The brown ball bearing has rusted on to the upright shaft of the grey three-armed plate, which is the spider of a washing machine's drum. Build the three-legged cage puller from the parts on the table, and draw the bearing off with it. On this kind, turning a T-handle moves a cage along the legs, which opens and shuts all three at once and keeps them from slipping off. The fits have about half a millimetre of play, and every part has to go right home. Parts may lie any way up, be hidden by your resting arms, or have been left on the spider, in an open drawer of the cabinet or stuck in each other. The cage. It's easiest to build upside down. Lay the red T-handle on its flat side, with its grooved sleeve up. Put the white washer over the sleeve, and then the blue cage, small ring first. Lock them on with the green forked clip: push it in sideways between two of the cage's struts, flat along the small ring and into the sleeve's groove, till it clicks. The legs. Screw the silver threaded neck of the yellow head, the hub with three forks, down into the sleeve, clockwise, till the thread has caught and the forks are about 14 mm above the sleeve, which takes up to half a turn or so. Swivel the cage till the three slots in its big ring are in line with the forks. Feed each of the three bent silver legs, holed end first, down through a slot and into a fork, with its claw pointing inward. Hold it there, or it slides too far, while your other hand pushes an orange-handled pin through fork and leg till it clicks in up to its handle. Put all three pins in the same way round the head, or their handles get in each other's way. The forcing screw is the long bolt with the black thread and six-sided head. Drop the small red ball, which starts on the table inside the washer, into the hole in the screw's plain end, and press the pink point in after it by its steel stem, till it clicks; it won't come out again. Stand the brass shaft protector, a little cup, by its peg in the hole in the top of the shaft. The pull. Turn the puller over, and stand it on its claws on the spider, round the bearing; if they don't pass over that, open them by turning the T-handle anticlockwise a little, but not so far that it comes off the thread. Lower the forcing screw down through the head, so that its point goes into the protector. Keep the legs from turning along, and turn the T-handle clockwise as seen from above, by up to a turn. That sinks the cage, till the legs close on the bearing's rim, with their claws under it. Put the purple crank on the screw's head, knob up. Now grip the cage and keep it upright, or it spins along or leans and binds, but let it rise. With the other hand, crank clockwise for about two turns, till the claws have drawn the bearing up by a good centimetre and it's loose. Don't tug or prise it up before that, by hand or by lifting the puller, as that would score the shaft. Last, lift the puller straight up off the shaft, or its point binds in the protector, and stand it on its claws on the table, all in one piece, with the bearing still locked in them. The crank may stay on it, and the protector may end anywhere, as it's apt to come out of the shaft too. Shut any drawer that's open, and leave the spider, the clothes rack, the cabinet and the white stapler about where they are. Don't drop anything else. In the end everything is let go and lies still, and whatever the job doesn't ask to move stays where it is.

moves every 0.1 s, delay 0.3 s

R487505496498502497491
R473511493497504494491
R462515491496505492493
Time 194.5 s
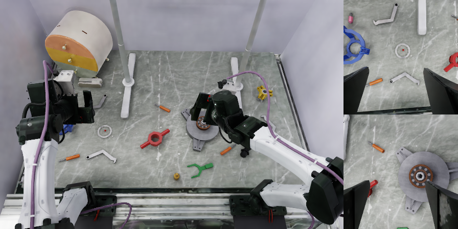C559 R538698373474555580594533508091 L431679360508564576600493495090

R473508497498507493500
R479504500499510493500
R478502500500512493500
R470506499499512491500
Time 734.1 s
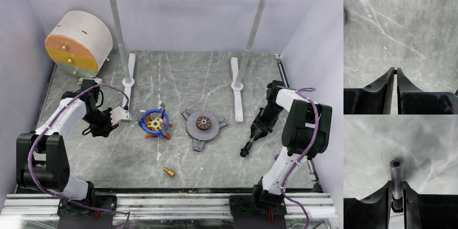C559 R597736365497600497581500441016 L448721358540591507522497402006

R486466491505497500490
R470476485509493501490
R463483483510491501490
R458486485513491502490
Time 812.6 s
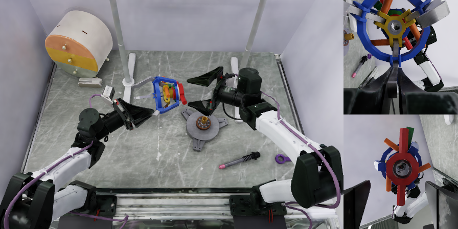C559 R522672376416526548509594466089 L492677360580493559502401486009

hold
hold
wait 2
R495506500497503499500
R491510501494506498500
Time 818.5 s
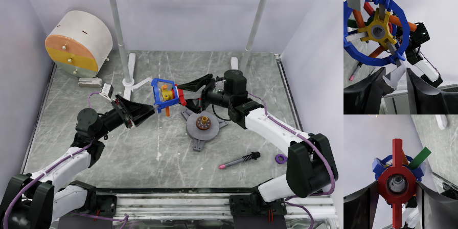C559 R515679379419532550511591459056 L491673360580489560500402482035

R501497500 L488507483498503500500
R501502500 L491506485498503500500
R501505500 L493508486498503500500
R500506500 L493507487498503500500
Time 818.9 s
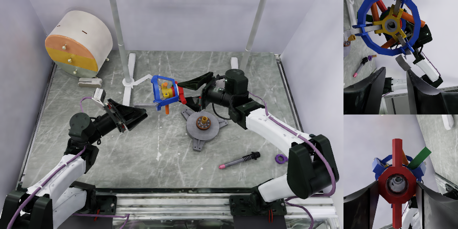C559 R515676379419528551508592462056 L485675357578491562502401484035

R500506500 L493506488498503500500
R500506500 L493506489498502500500
R501506500 L495505490
R501505500 L497506491
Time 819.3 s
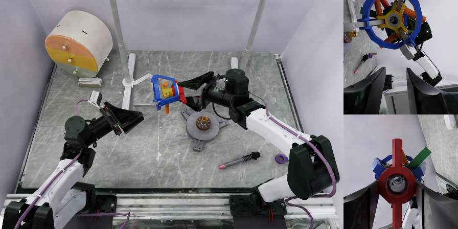C559 R515675379419528551508592462056 L483676355578491561502401484035

R501505500 L499506493
R500505500 L499506495
R500504500 L500506495
R500503501 L499505495
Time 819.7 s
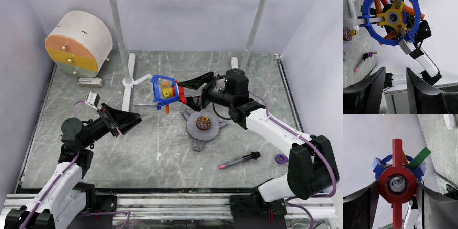C559 R515675379419528551508592462056 L481675353579491561502401484035

R500502501 L500504496
L500501497
hold
hold
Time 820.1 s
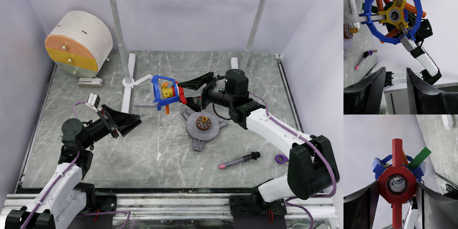C559 R515676379419529551509592461056 L481677352579492561502401486035

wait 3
R504500500505499494490
R508499500511498488490
R512497499515497483490
R514489500519496481490
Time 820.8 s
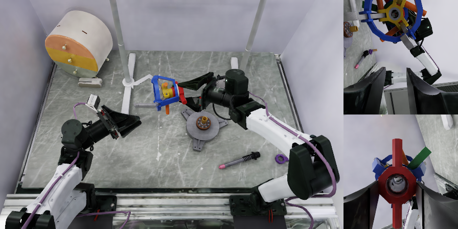C559 R515676379419530551509592461056 L481677352579492560501401486035

R516480501522496480490
R518475501523495480490
R519475500523495479490
R520478499522494479490
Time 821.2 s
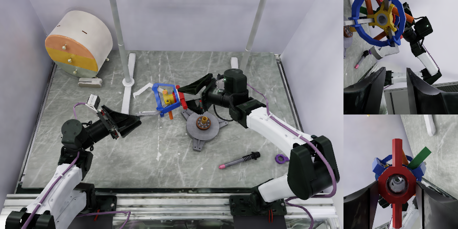C559 R517681378423538550526592470056 L481677352579492560501401486035

R520482499520494478490
R521483499519493477490
R520483499519492477490
R521482498519492477490
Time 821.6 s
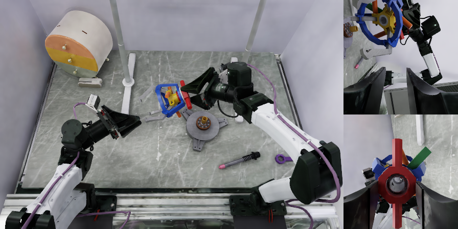C559 R521677378427543554545589490056 L481677352579492560501401486035

R521483498518491477490
R521484497517491476490
R521483496517490476490
R520485497516490476490
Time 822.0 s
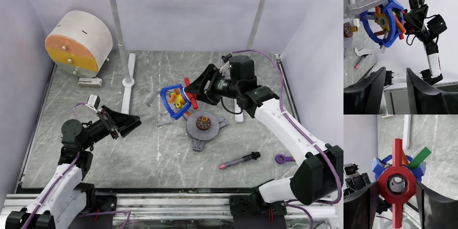C559 R525675378433550555563577508056 L481677352579492560501401486035

R519488496515489476490
R518490496514488475490
R518492496513488475490
R517495496512487475490
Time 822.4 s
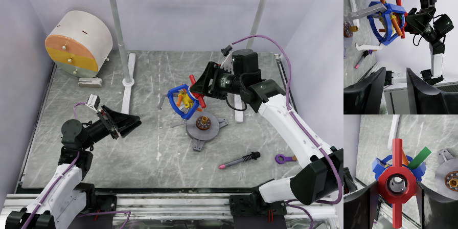C559 R531672379440556558578557526056 L481677352579492560501401486035

R515497496511487476490 L508505511499503500491
R515499496509488477490 L516511522498506499491
R513498497508489480490 L521514529498507499493
R513498498508489481490 L525514533499508499500
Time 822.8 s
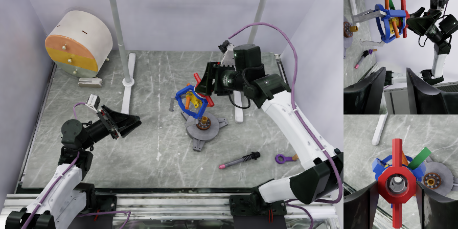C559 R535669378445560558584538539056 L481677352579492560501401486033

R513497498508489481490 L526501531505507498500
R512497498507490481490 L526491531510506497500
R511504498506491484490 L528496531508506498500
R510512498505492486490 L529502530506506498500
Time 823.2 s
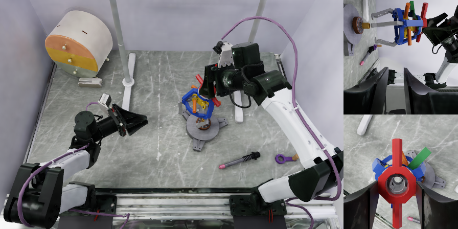C559 R538670378450565557584521550056 L487689360583501555502400499026

R509517498504494488490 L528505529505506498500
R508525498503496490490 L530508528504505498500
R506526498503497493490 L532510527503505498500
R504521500505498496490 L532509525502505498500
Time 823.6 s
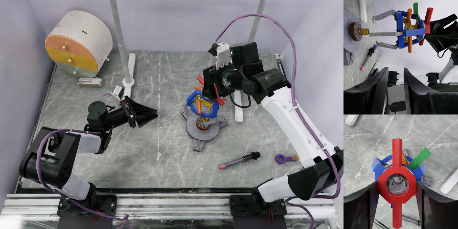C559 R540671378454568557582508557056 L495692368588499548501400497026

R503507501506498498490 L532511522502505499500
R501495503507499500490 L530513519501505499500
R500488504508499500490 L530516516500506499500
R501489502506499500490 L530518515500506499500
